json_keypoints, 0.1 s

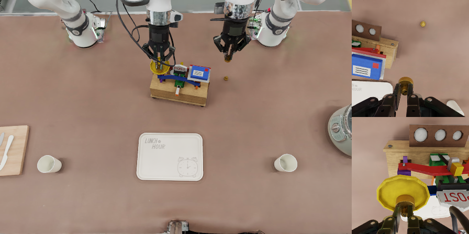R 348 -68 262, 47 -6 -88, 14 99 0, 12. L 348 206 325, 25 2 -97, -8 100 0, 12. Camera 852 20 1050, -33 -2 -94, -1 100 -2
{"right": {"points": [291.2, -60.8, 367.1, 345.8, -83.9, 261.5, 350.1, -52.3, 261.7]}, "left": {"points": [318.1, 203.5, 440.8, 347.2, 221.3, 324.7, 349.5, 189.9, 324.8]}}

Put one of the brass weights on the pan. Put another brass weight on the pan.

{"right": {"points": [291.1, -60.7, 367.0, 344.9, -90.4, 261.5, 351.0, -45.8, 261.7]}, "left": {"points": [318.0, 203.5, 440.8, 347.6, 215.7, 324.7, 349.1, 195.5, 324.7]}}
